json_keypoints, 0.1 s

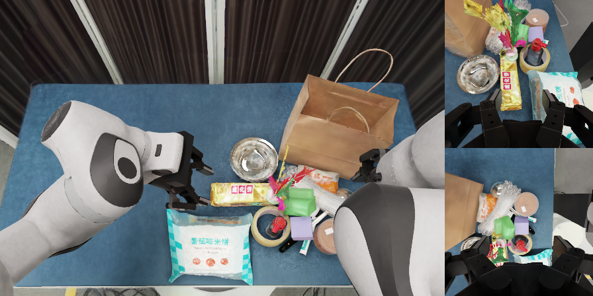R 334 -254 312, 2 0 -100, -100 -1 -2, 85. L 388 29 204, -4 -59 -80, -100 6 0, 55. Camera 199 -23 872, 38 3 -92, 4 -100 -1
{"right": {"points": [331.3, -254.1, 431.8, 386.1, -253.3, 312.8, 281.1, -254.5, 310.8]}, "left": {"points": [392.6, 100.3, 300.7, 350.7, 31.2, 204.3, 425.5, 26.7, 204.2]}}

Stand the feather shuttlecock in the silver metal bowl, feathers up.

{"left": {"points": [424.5, 43.3, 237.6, 381.1, -39.9, 154.0, 455.9, -45.3, 154.1]}}
